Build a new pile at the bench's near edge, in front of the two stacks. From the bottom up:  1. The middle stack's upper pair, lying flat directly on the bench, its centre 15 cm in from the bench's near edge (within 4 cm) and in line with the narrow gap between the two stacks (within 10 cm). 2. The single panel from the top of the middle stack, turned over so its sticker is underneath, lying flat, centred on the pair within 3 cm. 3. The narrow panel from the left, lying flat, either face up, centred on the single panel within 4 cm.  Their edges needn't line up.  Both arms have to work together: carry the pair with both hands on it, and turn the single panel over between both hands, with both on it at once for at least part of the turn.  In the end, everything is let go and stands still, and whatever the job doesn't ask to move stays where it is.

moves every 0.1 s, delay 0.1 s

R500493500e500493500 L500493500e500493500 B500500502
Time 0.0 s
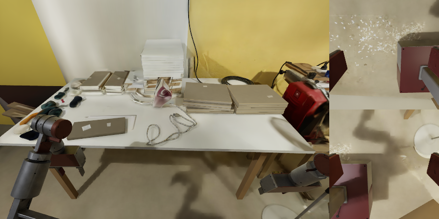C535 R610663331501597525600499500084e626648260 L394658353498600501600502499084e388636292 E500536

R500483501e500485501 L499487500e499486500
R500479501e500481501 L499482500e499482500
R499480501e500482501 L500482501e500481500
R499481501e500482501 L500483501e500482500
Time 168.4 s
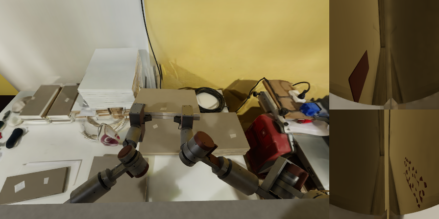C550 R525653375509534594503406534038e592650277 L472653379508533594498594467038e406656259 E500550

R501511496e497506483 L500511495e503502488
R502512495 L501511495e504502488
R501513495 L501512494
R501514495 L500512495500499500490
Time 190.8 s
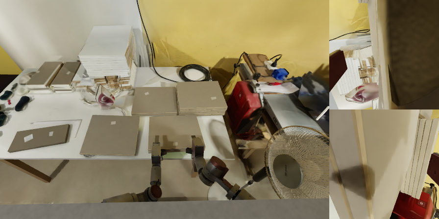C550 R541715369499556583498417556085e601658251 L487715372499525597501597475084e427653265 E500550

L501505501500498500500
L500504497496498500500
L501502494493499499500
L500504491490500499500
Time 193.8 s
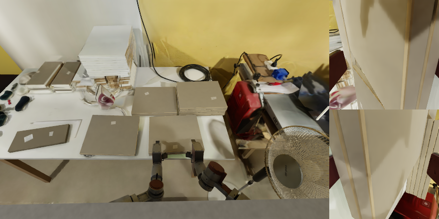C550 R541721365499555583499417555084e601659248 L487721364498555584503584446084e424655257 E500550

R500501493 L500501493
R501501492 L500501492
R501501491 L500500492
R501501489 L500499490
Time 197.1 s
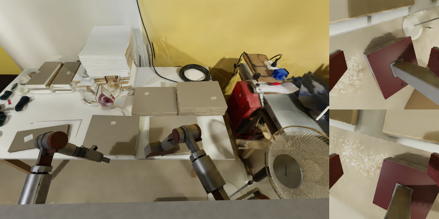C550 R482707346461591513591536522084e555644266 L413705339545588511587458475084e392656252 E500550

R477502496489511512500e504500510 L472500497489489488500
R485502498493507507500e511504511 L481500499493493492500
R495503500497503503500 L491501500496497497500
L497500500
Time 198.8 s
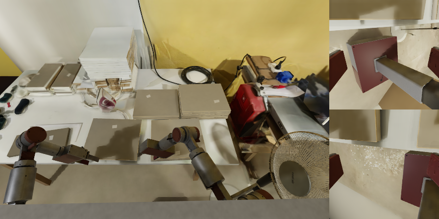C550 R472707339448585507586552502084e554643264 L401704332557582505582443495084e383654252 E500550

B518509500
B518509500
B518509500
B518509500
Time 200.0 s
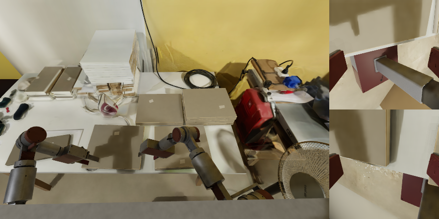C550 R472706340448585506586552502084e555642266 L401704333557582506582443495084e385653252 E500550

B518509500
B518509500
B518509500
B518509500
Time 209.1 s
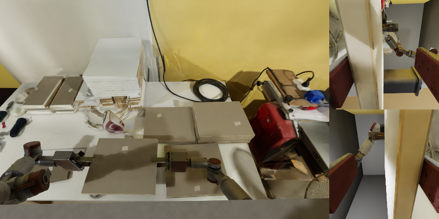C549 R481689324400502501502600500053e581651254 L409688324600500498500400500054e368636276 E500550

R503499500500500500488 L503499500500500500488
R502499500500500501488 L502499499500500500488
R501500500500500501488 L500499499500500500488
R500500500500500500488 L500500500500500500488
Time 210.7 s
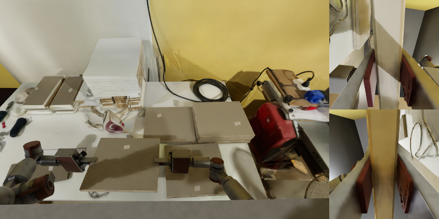C549 R485687324400501501500598480019e584651253 L413686325600500498501402520019e373640272 E500550

R516493501474500500500 L515494499474500500500
R519492501474500500500 L518492499473500500500
R522491501473500501500 L521491500474500501500
R525490501473500501500 L525490500474500501500
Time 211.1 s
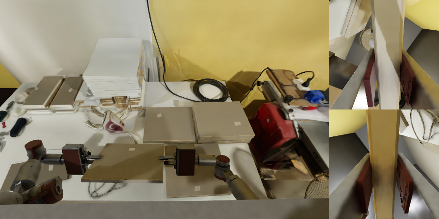C549 R492683325400500501500582443019e588652251 L419683325600500498501418558019e382644267 E500550

R527489502473500500500 L527489500474500501500
R529491502474499500500 L529490500474499500500
R531492502474499501500 L530491500474499500500
R534494502473500500500e514501498 L533494500473500501500
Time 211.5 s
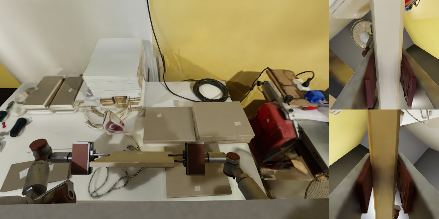C549 R503679325400500500500551414019e595653250 L431678326600500499501449586019e394647263 E500550

R537497502473500500500e514500498 L536496500473500501500
R538498503473500500500 L537497501474499500500
R538499503473499500500 L538498500474499500500
R538500503473499500500 L538499500473499500500
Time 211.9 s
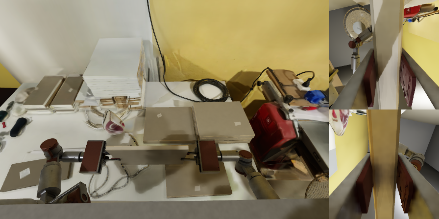C549 R518677327400500499501511401019e602653250 L446677326600500500500489599019e408648261 E500550

R539501503473500500500 L537500501473499500500
R539502503473500500500 L538501501474500500500e521500492
R538502503473500500500 L538502500474500500500e517501490
R538505503474501499500 L537506500473499501500
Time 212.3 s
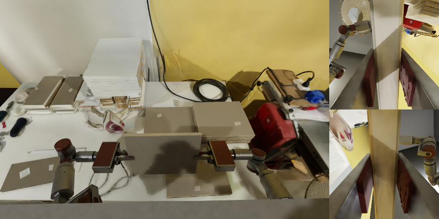C549 R534677328400500499501470405019e611652252 L461677327600500501499530595019e420647259 E500550

R538508503473501499500 L537508500473498501500
R538512504473502498500 L536511501474496502500
R536514504474503496500 L537514501474496503500e514501483
R535518503474504495500 L536518501474495504500e509503481
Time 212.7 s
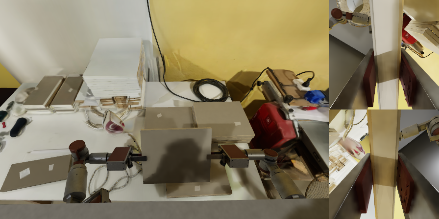C549 R550681329400503500498434425020e619650254 L477681328600503504495566575019e429646255 E500550

R534521503474504494500 L534521499475495505500
R533524503475505491500 L533524500475495508500
R532527503476505489504e513496501 L533527501475495510504e496506481
R528529501477504488500e510496503 L529529500478495511500e494506485
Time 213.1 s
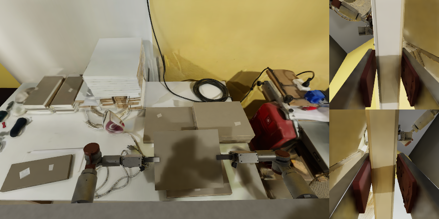C549 R564691331401516504484411456022e626648255 L491690328598515509483589543022e432647249 E500550

R525529502479504487504 L526529499479495511504
R518528502483503486500 L520528499482496511500
R513527501485503486504 L516527500485498511504e500500504
R509524500488502488500 L511524501489499509500
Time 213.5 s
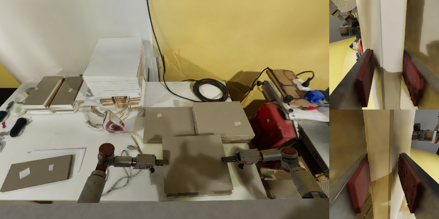C549 R574703331407536502464408485026e630646256 L501703328594533508466593512026e432647246 E500550

R506522500491501490504 L507522501492499507504
R503518501495501494500 L504517501495499504500
R501512501497500497500 L502510502498500502500
R499508501499500499504 L502508501499500501504
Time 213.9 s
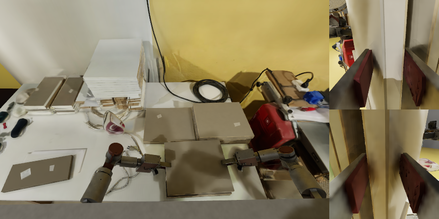C549 R577714332412548499452412496029e631645259 L503714328591542505458591500028e432647250 E500550

R499504500 L501504501
hold
hold
hold
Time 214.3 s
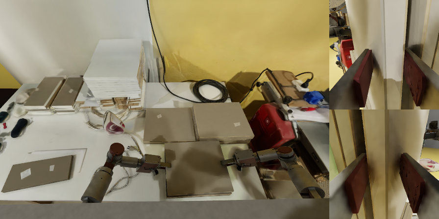C549 R577716332412548499452412496029e631645260 L503716328590543505457590500028e431647251 E500550

hold
R499500500500500500490 L501498500500500500490
R499499500
R500498500500500500514 L500498500500500500514
R501498500500500500509 L498498500500500500509
R505498500 L494498500
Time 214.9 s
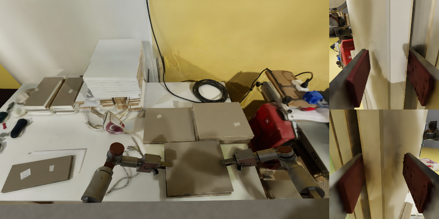C549 R576715332412548499452412496037e631645260 L503715328591542505458591500037e431647251 E500550

R510500501 L490499500
R512500500 L489500500
R512500500 L488500500
R512496500501499500500 L488496500502501500500
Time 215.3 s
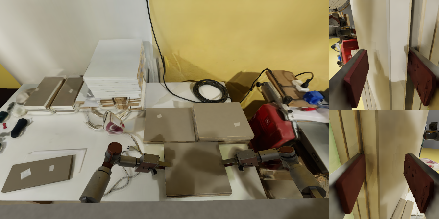C549 R579715332412548499452412496037e632645261 L501714328591542504458591500037e430647251 E500550

R512492501503498500500 L488492500504502500500
R509484500509494499509 L485485500510505501509
R505477500515491499509 L483479499515508503509e486506488
R494471499523486497525 L476476497523513507525e479508484
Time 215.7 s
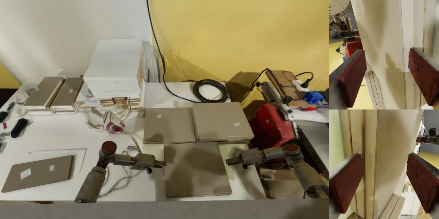C549 R583710333412548498453413484044e635644260 L495709329590543504457590512044e427649249 E500550

R483468498529481494522 L470476494530517510522
R474469498532479493523 L467478494532518511523
R469472498532478494516 L465480494532519511516
R459479498532477495505e487506496 L461485493532522509505e446506494
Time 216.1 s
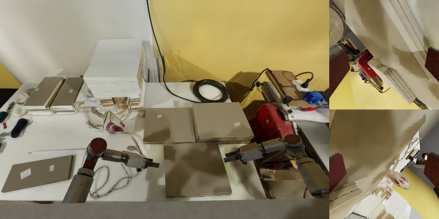C549 R575696333417555497459435436081e636644255 L483699327584554504455567559081e416652243 E500550

R451486498532476495500e480508500 L458490493532523507500e439504497
R446488497531476496500 L455493493531523507500
R446488498531476496500 L456492493531524507500
R443494499530476496500 L453494493530524506500
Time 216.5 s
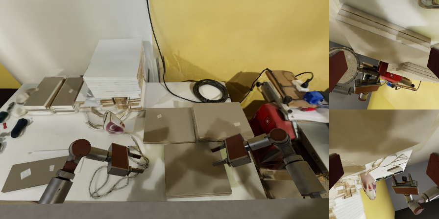C549 R555691331422563496486476404083e630647255 L465694324578562503477524594083e394653240 E500550

R441499499529475496500 L451497492529524506500
R438504498528474496500 L450499492528525506500e456490495
R437506499528474496500e464504515 L448500492527526507500e458488495
R436507498528473496500e461503515 L448500493527525507500
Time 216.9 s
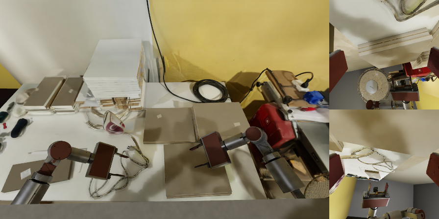C549 R530692330427569495524519405083e620649260 L445693320573568503516479597083e374650238 E500550

R435506498527473497500 L448500493526525506500
R437504499526472498500 L448501492525523506500
R439502499526471499500 L447501492525520506500
R440500499526470499500 L448501492525519506500e472483472
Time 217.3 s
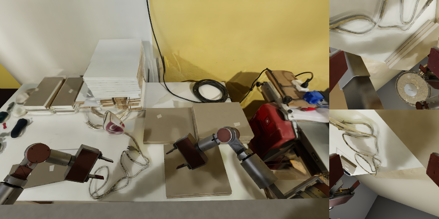C549 R503694328432573495560552438083e605649268 L423693316568573505551448569083e357643232 E500550

R440499498526470499500 L448501492524518506500e477484471
R440498499526470500500e458489522 L449500491524517506500
R440498498525469500500e455486521 L449500491524517506500
R452498498519476500500 L460501493518514505500
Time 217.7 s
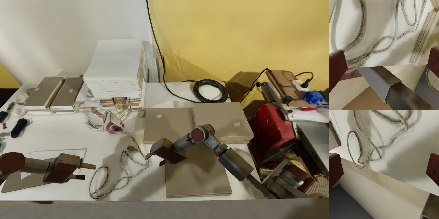C549 R478695327435575493576565495083e590645278 L402693313564576515571435528083e346636221 E500550

R465498499514484500500 L471500495512509504500
R483499500507492500500 L486500497506504502500
R496499501 L496500499e503501497
hold
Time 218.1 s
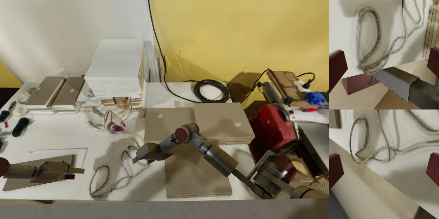C549 R466694326436576492574564521083e580641282 L392694311562576519576436510083e342631215 E500550

hold
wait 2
B500506500
B500511499
B500516499
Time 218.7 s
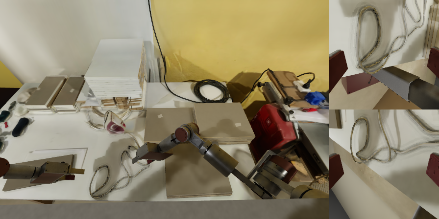C549 R465694326436576492574564521083e579641282 L392694310562576519576436510083e342632215 E500550

B501519500
B501520500
B501520500
B501520500
